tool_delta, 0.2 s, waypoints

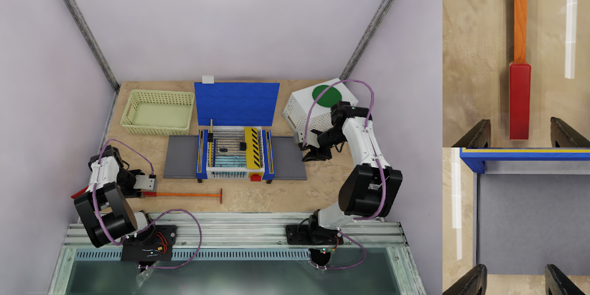R 296 793 423, -45 89 1, 1 -1 100, 39. L -316 902 322, 25 97 -2, -1 -2 -100, 40. Camera 949, -1 87 50, 100 1 0

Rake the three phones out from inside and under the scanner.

R500500500500500500501 L492495516503499499501
